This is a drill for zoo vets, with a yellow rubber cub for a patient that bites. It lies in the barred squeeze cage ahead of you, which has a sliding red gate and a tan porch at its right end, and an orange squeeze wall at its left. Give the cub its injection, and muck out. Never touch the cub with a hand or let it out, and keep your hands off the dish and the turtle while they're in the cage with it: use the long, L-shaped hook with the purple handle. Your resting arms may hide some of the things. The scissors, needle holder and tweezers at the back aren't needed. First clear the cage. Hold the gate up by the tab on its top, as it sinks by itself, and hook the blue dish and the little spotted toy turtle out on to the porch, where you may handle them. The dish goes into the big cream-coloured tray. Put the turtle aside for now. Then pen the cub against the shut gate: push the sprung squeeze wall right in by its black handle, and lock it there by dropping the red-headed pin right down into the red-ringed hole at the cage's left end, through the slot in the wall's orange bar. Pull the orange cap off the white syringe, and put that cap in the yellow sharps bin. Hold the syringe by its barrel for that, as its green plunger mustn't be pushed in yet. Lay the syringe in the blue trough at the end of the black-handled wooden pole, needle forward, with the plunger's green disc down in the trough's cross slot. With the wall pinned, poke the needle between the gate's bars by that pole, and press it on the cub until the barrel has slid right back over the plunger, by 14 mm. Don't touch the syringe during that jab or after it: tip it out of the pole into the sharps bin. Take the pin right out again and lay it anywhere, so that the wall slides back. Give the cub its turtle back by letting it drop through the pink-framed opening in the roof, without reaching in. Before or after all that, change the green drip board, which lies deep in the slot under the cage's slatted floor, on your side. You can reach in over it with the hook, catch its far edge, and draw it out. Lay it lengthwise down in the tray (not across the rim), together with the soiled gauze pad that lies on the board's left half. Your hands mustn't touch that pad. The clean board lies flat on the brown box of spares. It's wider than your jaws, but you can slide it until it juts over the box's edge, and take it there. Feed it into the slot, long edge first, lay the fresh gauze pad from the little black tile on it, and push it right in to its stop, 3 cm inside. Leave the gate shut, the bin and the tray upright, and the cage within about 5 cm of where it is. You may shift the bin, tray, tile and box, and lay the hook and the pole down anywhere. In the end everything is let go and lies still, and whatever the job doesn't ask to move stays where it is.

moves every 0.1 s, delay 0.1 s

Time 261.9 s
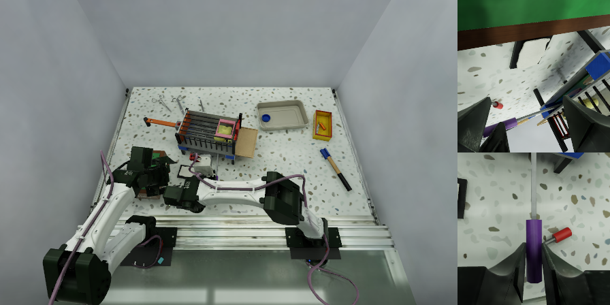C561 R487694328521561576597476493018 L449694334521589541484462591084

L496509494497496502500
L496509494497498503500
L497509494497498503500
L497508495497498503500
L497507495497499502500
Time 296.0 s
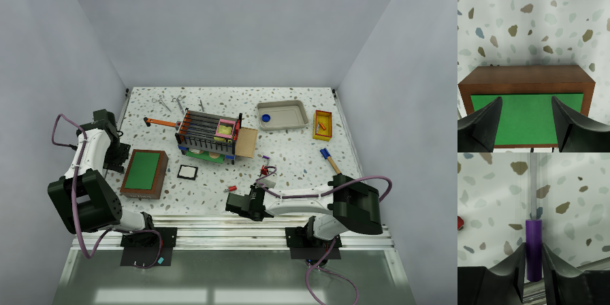C561 R529710315519578560594504465018 L396689342462593501505501600057

R503504501500499496490
R502501501
hold
hold
hold
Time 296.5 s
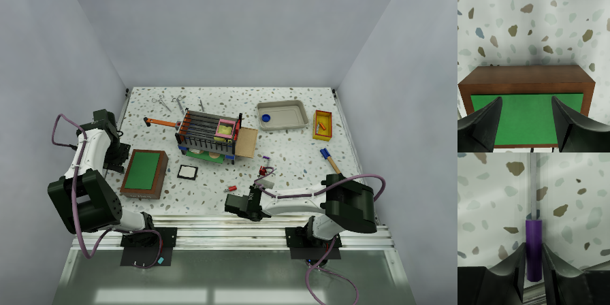C561 R530711315521577560594500466018 L396689342462593501505501600057

hold
R499499500500500500519 L500507500
R499500500500500500519 L500515500
R499500500500500500518 L500519500
L500524498
R498485497 L501523497
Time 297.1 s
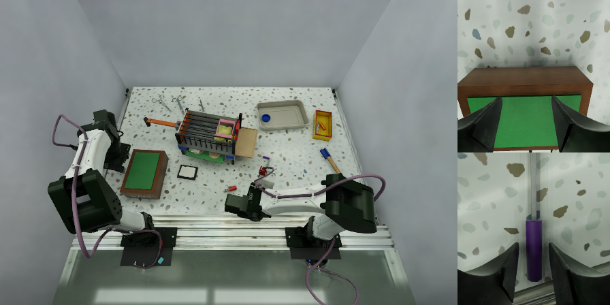C561 R530711316522577560594500466035 L396690342462592502505500600057

R497470495 L501521497
R497463495 L500519498
R491461504502494498500 L501517497
R489465512505489493500 L501515496
R486473519507484488500 L501514496497500499500
